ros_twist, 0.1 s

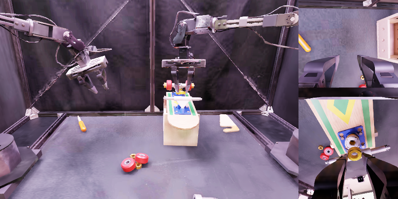R 190 -101 207, -24 4 -97, -34 -94 5, 22. L 245 202 196, 32 -38 -87, -15 -92 35, 35. Camera -467 43 409, 94 -4 -34, -4 -100 0

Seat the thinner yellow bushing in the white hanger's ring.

right_twist: {linear: {x: -0.002, y: 0.004, z: 0.006}, angular: {x: 0.01, y: 0.00, z: 0.02}}
right_gripper: {position: 0.000}
left_twist: {linear: {x: 0.000, y: 0.000, z: 0.000}, angular: {x: 0.00, y: 0.00, z: 0.00}}
left_gripper: {position: 0.034}
